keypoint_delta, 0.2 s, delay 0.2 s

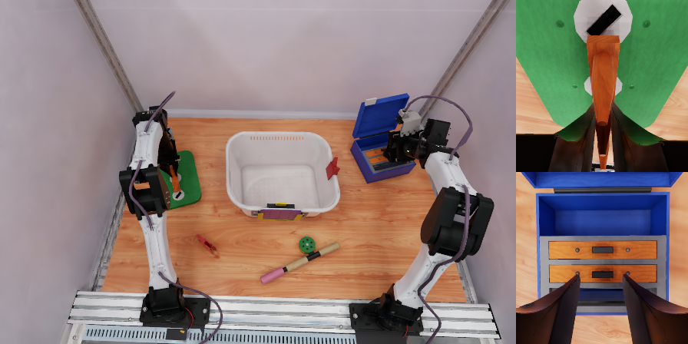R 456 862 587, -19 67 72, 97 0 25, 44. L -319 922 547, 0 100 0, 96 0 28, 14. Camera 970, -1 86 51, 100 1 0

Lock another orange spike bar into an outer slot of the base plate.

R500500500496500499504500501 L498510501487501499513501507
